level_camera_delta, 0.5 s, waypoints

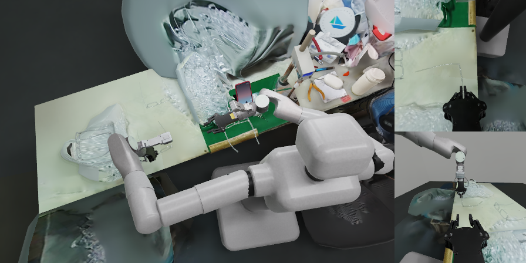R 50 1174 394, -91 21 -35, -36 0 93, 31. L -195 1256 295, 32 94 13, 36 1 -93, 4. Camera 1333, 0 95 30, 100 0 0

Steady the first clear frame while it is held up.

R500500500500500500501 L499531499499500500496
